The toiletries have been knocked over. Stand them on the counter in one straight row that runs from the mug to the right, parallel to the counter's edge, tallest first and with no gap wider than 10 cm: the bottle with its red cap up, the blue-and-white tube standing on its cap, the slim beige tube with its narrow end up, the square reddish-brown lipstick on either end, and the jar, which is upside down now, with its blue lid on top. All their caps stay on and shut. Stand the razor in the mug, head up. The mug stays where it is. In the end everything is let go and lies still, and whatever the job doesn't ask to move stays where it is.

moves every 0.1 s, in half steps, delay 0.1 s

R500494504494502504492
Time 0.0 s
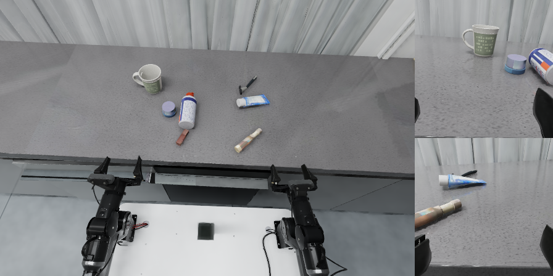C561 R574683322494516599600505505099 L434679325507506600600497493100

R500488506486502511492
R499478516477504519488
R499458524473508525492
R500448538471510529488
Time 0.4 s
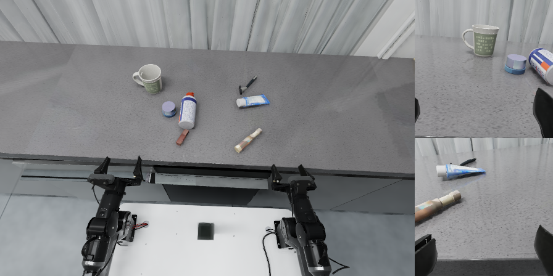C561 R574684323494527596599511503087 L434679325507506600600497493100

R498450548471512529491
R495456558471512531488
R491458566471514531492
R485462575473516531500
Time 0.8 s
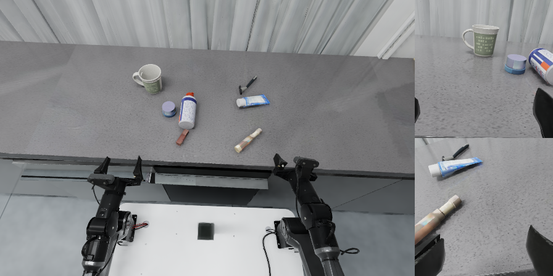C561 R573679330494544590596527494071 L434679325507506600600497493100

R481464579475518529500
R480466583475520527500
R478464585477522527500
R485468559487516517500
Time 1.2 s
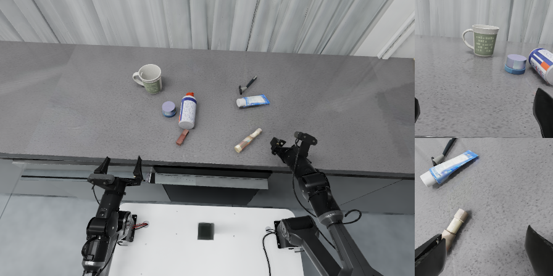C561 R570677343494558581588541477070 L434679325507506600600497493100

R482470557487516515500
R477468563485520517500
R482468551489516513500
R480466553489520515500
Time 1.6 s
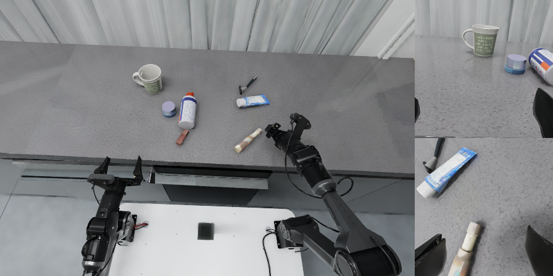C561 R566676353495568573580547463070 L434679325507506600600497493100

R475466559487522513500
R482466547490518510500
R478464549490520510500
R474462553489524513500
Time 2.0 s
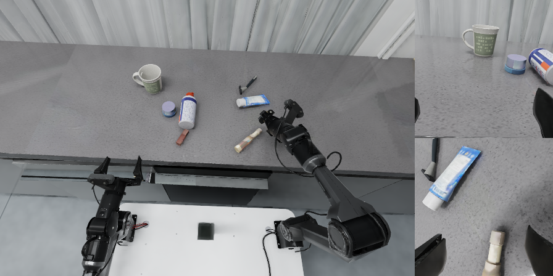C561 R561676362496574567571549449070 L434679325507506600600497493100

R480462543492520510500
R476460543493524512500
R470456549491526512500
R480456537492522510500
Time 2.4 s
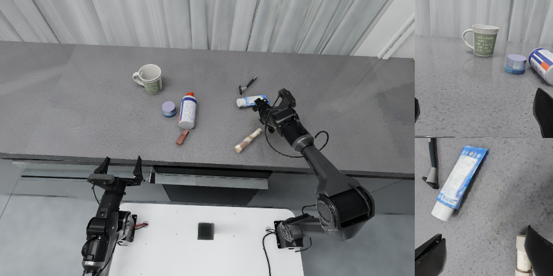C561 R555676372498579561560549437070 L434679325507506600600497493100

R478454535493524512500
R477452533493524512500
R481450531494522510500
R483450523496520510500
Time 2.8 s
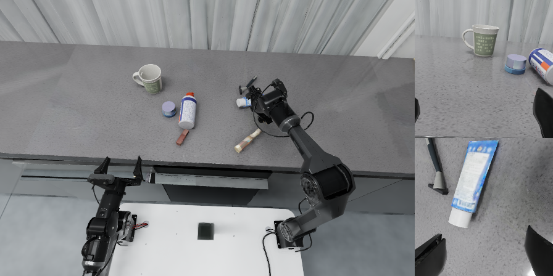C561 R549676381500584554547548426070 L434679325507506600600497493100

R489448517496518508500
R492446510498516506500
R498444502500512504500
R502444498502510504500
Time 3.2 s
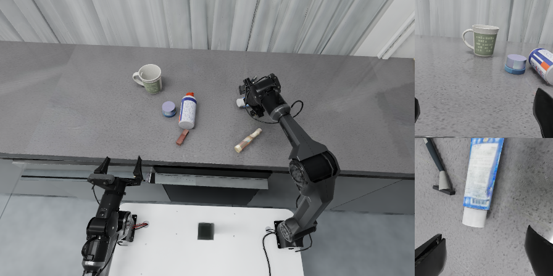C561 R545676386500587550537546419070 L434679325507506600600497493100

R502442496504510504500
R504440496504510504500
R504440496504508502500
R506438492504508502500
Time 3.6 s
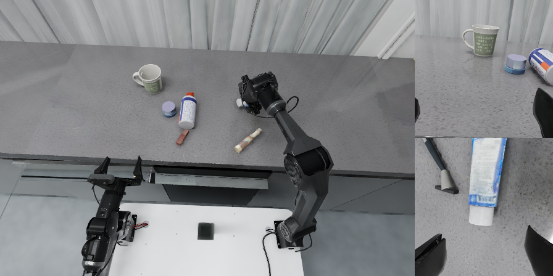C561 R543677389500588548532545417070 L434679325507506600600497493100

R506438490504506502500
R509438486506506500500
R513438483506504500500
R515438481506502500500
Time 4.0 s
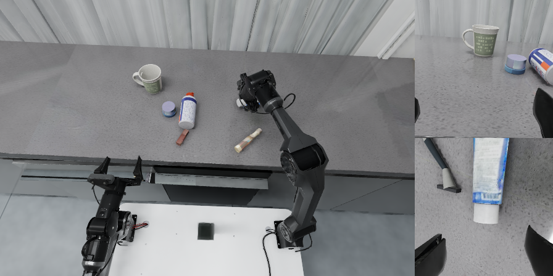C561 R541677391500589546529544415070 L434679325507506600600497493100

R515436481508502498500
R515436481508500498500
R517436481508500498500
R517436481508500498500
R517436479508500498500
R517436481508500498500
R517436481508500498500
R517436481508500498500
R517436481508500498500
R517436481508500496500
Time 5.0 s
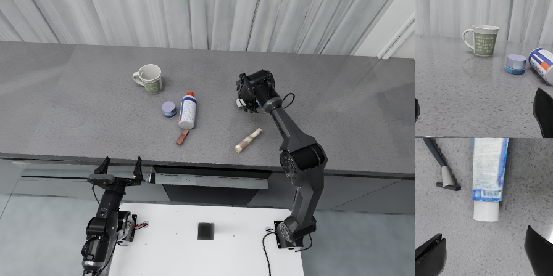C561 R541677390499589546528544415070 L434679325507506600600497493100

R515442483508502498500
R513454487508502498500
R512464489506500498500
R510468492506500498500
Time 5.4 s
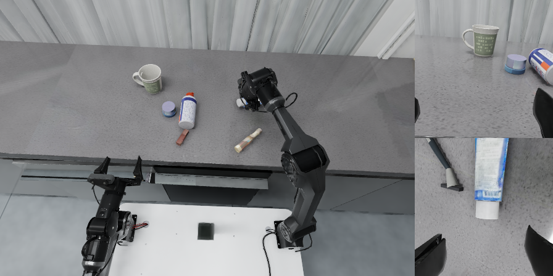C561 R541673389500589546528545415070 L434679325507506600600497493100

R510468492506500498500
R510468492506500498500
R510468492506500498500
R510468492506500498500
R508474492
R504484496
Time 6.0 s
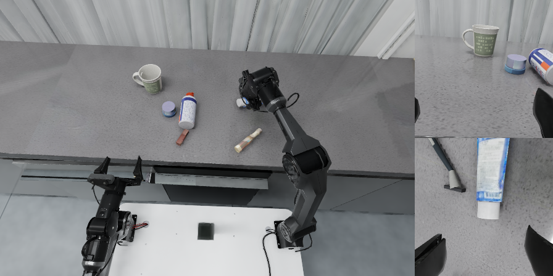C561 R542670389500588548529546416070 L434679325507506600600497493100

R502494498
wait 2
R496514508498502502500
R491530514494504504500
R485556527488504509500
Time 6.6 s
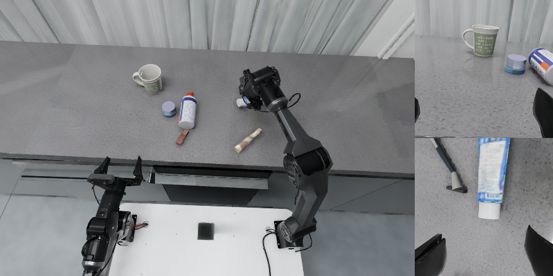C561 R543669389500587549529546416070 L434679325507506600600497493100

R484578535484506511500
R487576531484508509500
R493572530488508509500
R495562530492506508500
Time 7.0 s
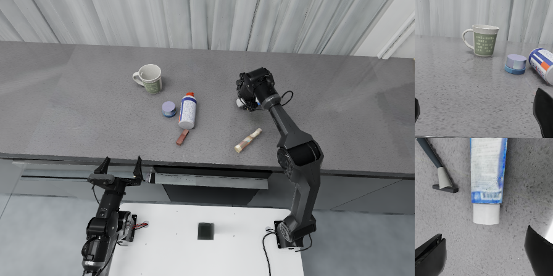C561 R540680392499591542526541412070 L434679325507506600600497493100

R497556528494506508500
R497548524496504506500
R497538520498504506500
R497530518498504506500
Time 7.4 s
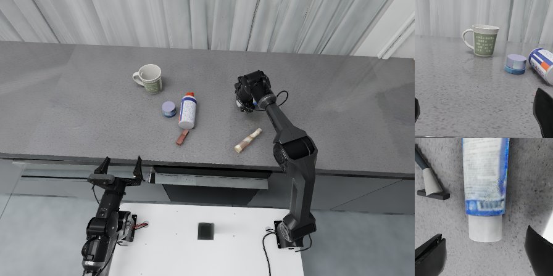C561 R540688396498592539524538411070 L434679325507506600600497493100

R499528514498504504500
R501524512498504504500
R500516510498504504500
R500514510500504504500
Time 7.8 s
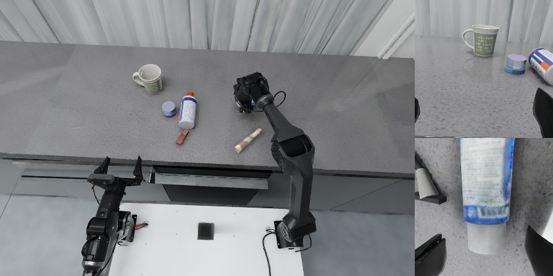C561 R540692398498592538524538410070 L434679325507506600600497493100

R500516510500504504500
R500516508500504506500
R502516506498504504500
R502516504
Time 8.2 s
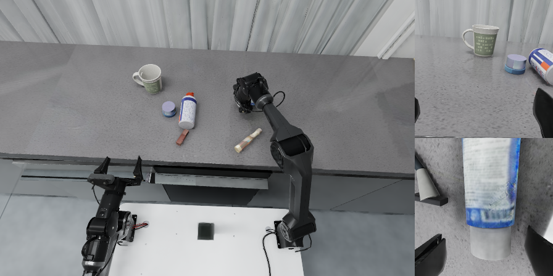C561 R540693399498592539523539411070 L434679325507506600600497493100

R502516502
R502512502
R502508502498504504460
R502506502498504504460
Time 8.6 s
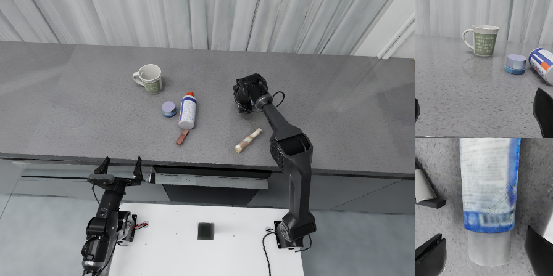C561 R540695399498592538523538410062 L434679325507506600600497493100

R502506502498504504460
R502506502498504504465
R502506502500504504467
R500506502498504504467
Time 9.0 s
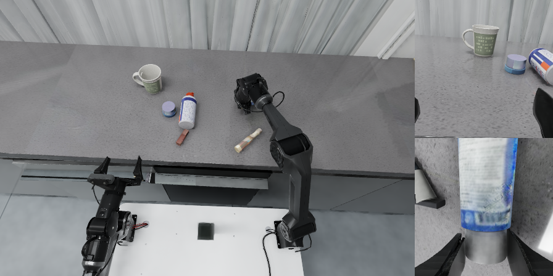C561 R540695399498592538523538410034 L434679325507506600600497493100

R500506502498504504467
R502506500
R502506500
R502506500
R500506500
R500506500
R500506500
R502506498
R502506498
R502506498
R502506498
R502506500
R500506498
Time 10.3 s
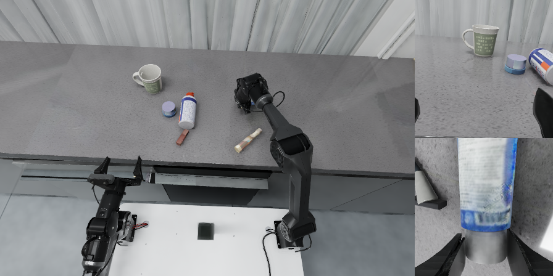C561 R540695400497592539522538410034 L434679325507506600600497493100

R500506498
R500506498
R500506498
R500506498
R500506498
R500504498
R500504498
R500504498
R500504498
R502504498
R502504498
R500482502502498500490
R498460506504496500490 L502498500498500498500
R499448512516486501490
R499438518526476501490 L502498502498500496500
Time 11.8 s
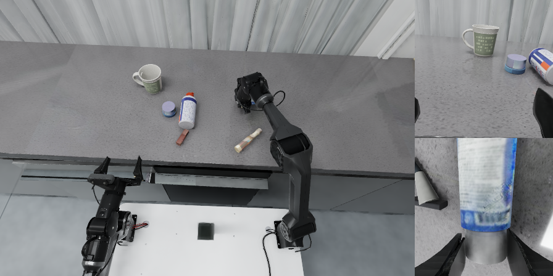C561 R540694400496592538521538410034 L434679325507507600600497493100

R501438518536466500490 L502494502
R501436516540460498490 L502492502498500494500
R498444510542458496490 L502492502
R496448506542458496490 L502490502498502496500
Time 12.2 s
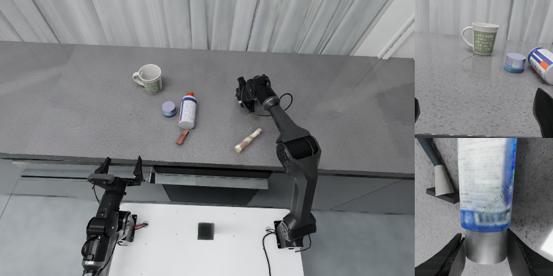C561 R540691400489588547535548419034 L434679325507508599600495493100

R490452506544460496490 L502488502
R488452507546460496490 L502486502498502496500
R484452509550462494490 L504484502500502494500
R484450511552464492490 L504482502
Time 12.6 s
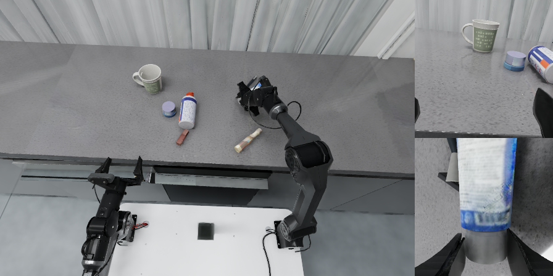C561 R540691399479580556552558437034 L434680325508509599600493493100

R485450515554468488490 L504478502500502496500
R489452517553472484490 L504476502
R489452515553476480490 L508470506498504504500
R487452513555480478490 L512468507496508510500
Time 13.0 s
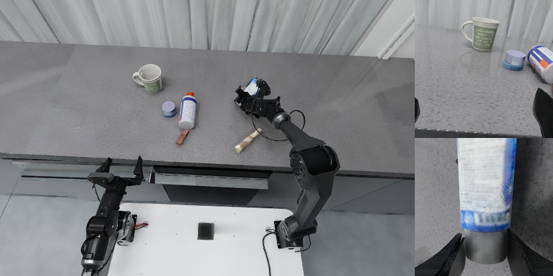C561 R539692397473570566565563459034 L434680326508511599599491493100

R478450509555480478490 L529450521484514507492
R472448505555480476490 L541436532474518501492
R476446507543484482490 L535444526480514499500
R476444507541486482490 L539448532480514497495
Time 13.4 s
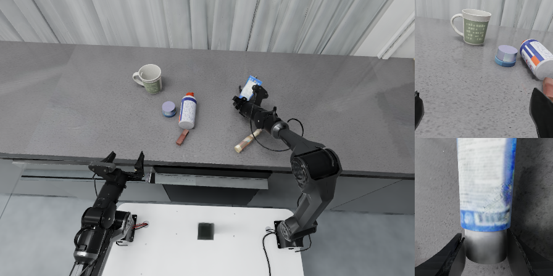C561 R538693396473561574577560478034 L438675329514522597599492487093

R472442505541486484490 L548452542476516495495
R476442505541488484490 L550448544476516493500
R474444503541488484490 L554446548480514491500
R474444503541488482490 L558448551480512491500
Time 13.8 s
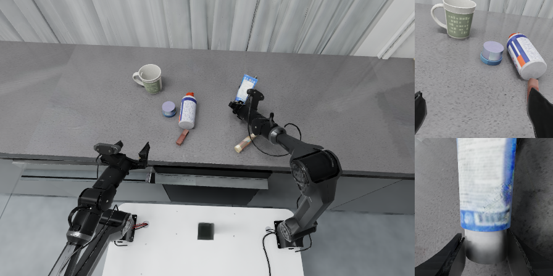C561 R535693394473555579584554491034 L445669335522536591598489481088

R474444501541490482490 L562446553480512491500
R480444507536494488490 L546456538486508495500
R480444507536494488490 L546456536488508495500
R478444505537494484490 L554454540486508495500
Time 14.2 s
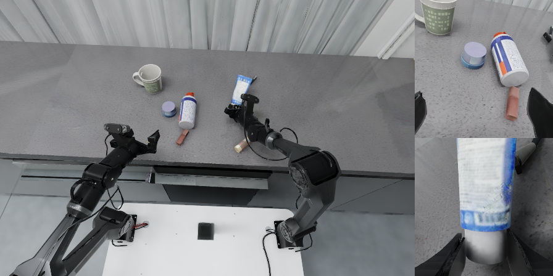C561 R532693391472550582589546502034 L453664343528546584596482477088

R478444501539494480490 L562448547484510495500
R482444505535496486490 L545454532490506494500
R482442505535496484490 L547456530490506496500
R478442503535496482490 L555452532488506495500
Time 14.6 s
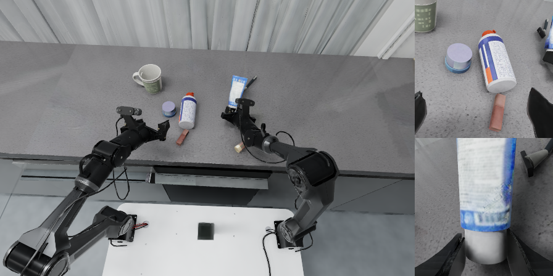C561 R529692389473545585592537510034 L461661351532555577595479476088

R478442499537498478490 L566444539486506493500
R482444503533500485490 L547452526492504494500
R480444501533500485490 L547452524490504494500
R476442497533500481490 L555450526490504496500
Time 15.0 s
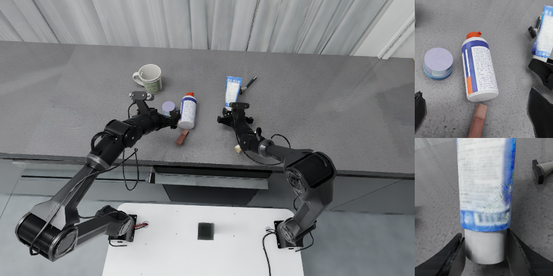C561 R526691387474541588595526516034 L471658358535562571594474476088

R474442495535502476490 L565442531488506495500
R480446497529502483490 L547450518492504494500
R478446495529504481490 L547448516492504494500
R474448491529504479490 L555444518490504494500
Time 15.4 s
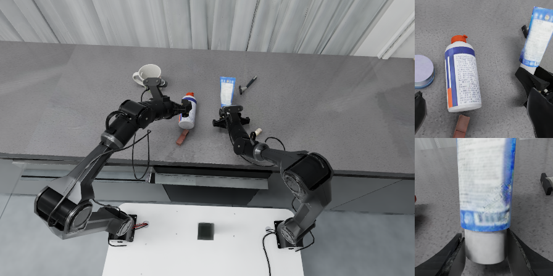C561 R522689385477536590597513519034 L480655365536568564593472477088

R471446487531504475490 L565438521488504493500
R476452493527504481490 L546444506492502492500
R478454495525504481490 L540448500494502492500
R478454495525504483490 L538446498496502492500
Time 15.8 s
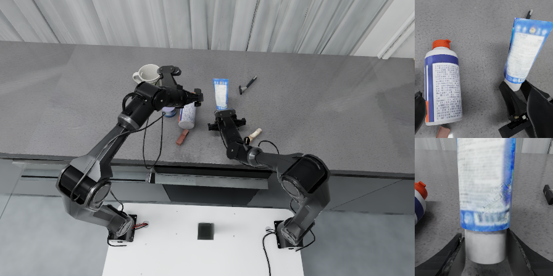C561 R518687382481532593598501520034 L489654372536573557593470479088

R478452497525504483490 L540444498496504492500
R480452501523504487490 L530446491498504492500
R480454501522504489490 L523446485500504492500
R482456503522502491490 L517444481502502492500
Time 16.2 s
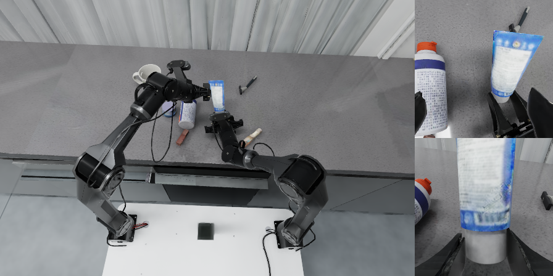C561 R516686380484530594598491519034 L496654376537576553593469480088

R484456503522502491490 L515442479502502492500
R484456505520502491490 L513442477504502492500
R484456505520502493490 L511442477504502492500
R484456505520502493490 L511442477504502492500
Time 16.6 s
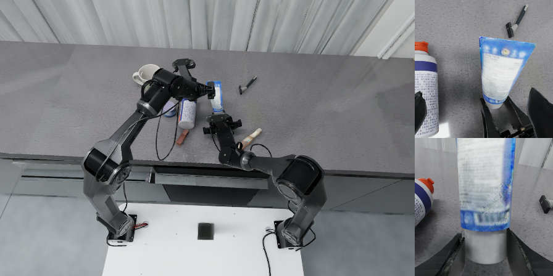C561 R515685379486528595597486518034 L499655377537578551593468481088

R484456503520502493490 L509442478504502492500
R484458505520502495490 L505440476504502492500
R486460507518500497490 L501438472506502492500
R488460509518500497490 L497434470508502492500
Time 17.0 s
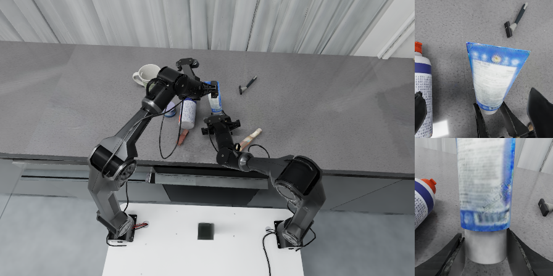C561 R514684378488527595597483517034 L502656379537579549593468481088

R490460508516500499490 L495434468508502492500
R488460509516500499490 L495434468508502492500
R488460509516500499490 L495434470508502492500
R488460507516500499490 L495434470508502492500
R490462506516500499490 L493434470508502492500
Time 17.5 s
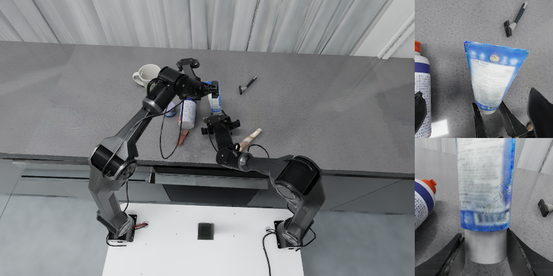C561 R514684378488527596597483517034 L502656379537579549593468481088

R490462506516500499490 L493432470508502492500
R490462508518500499490 L493434468508502492500
R490462506518500499490 L493432468508502492500
R490462506516500499490 L493434470508502492500
R488462507516498499490 L493434470508502492500
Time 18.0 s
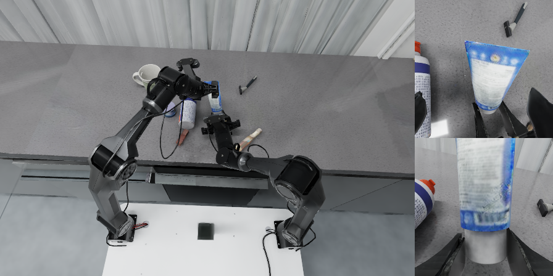C561 R514684378488527596597483516034 L502656379537579549593468481088

R488462507516498499490 L493434470508502492500
R488462507516498499490 L493434470508502492500
R486462507516498499490 L493434470508502492500
R486462507516498499490 L493438472508502494500
R486462507516498499490 L495452478508502494500
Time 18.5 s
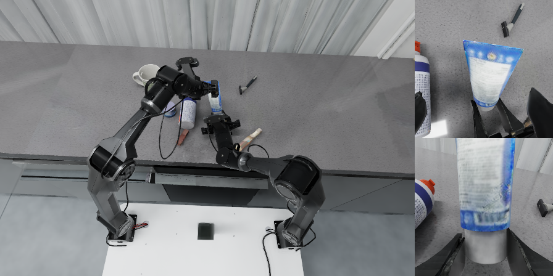C561 R514684378488527596597483516034 L502653377538578550592467481088

R486462507516498499490 L497474488
R486462507516498499490 L498488494
R490468504514498499490 L500494496
R494478502510500500490 L500494496
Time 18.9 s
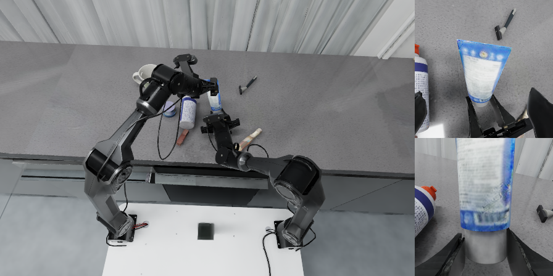C561 R513681379488523597597482516034 L502649375540576551592466480088

R498488502 L498494496
R498492502 L498494496
R498494502 L500494496
R500494500 L500494496
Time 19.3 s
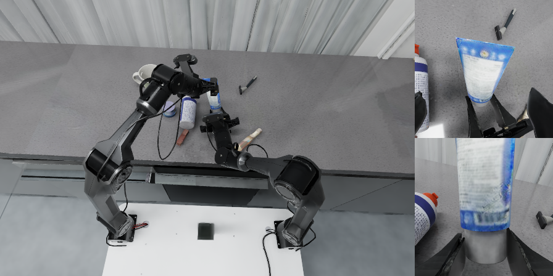C561 R513680379488521597597482516034 L502649375540576551592466480088

R500494500 L498494496
R500494500 L498494496
R500496500 L508514504
R500494502 L516532509
R500494502 L527552523500500498500
R502496502 L533560531
R502496502 L532562535
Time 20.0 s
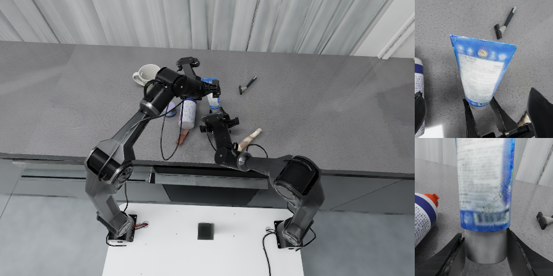C561 R512680379488521597597482516034 L504654377540576551591465479088

R500496500 L527552527
R500496500 L521538523
R500496500 L517528519
R502496502 L515522515500500498500
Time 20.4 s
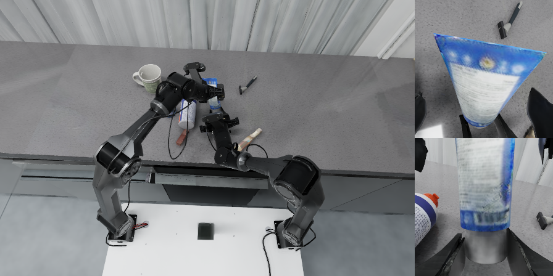C561 R512680379488521597597482516034 L508663382540577550592465480088

R502496502 L513518513
L508508510
L508500510
L508496510
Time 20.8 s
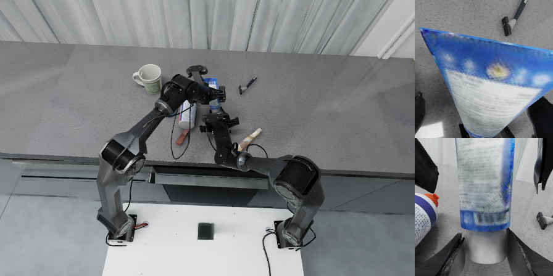C561 R512680379488521597597482516034 L510668383539578549592466481088

L509496512
L508496510
L506494508
L506490506
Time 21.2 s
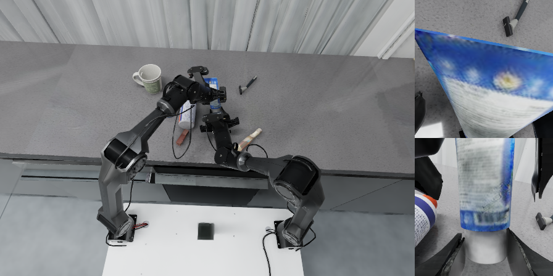C561 R513680379488520597597482516034 L510670384539578549592466481088

L504488504
L504486504504502498460
L504484502504502498460
L502486502504500498460
